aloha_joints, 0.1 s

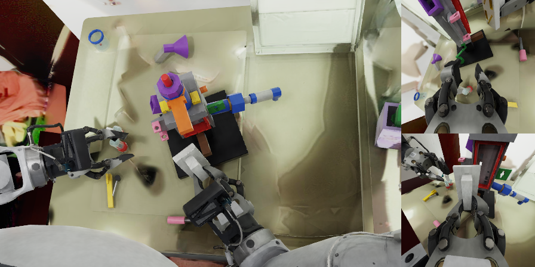R joints -32 -53 -42 -105 -11 47 -59, 280 -13 106, 75 65 -9, 66 -75 2, 17. L joints 1 -34 56 -102 52 17 33, 327 144 105, 40 -82 -41, -89 -23 -40, 29. Camera 105 -205 847, 31 25 -92, 11 -97 -23
[0.024, -0.599, 0.971, -1.784, 0.907, 0.304, 0.569, 0.24, -0.561, -0.918, -0.734, -1.838, -0.188, 0.823, -1.024, 0.14]

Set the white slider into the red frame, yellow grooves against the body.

[0.139, -0.642, 0.876, -1.707, 0.839, 0.328, 0.670, 0.24, -0.660, -0.942, -0.631, -1.746, -0.163, 0.810, -1.148, 0.00]
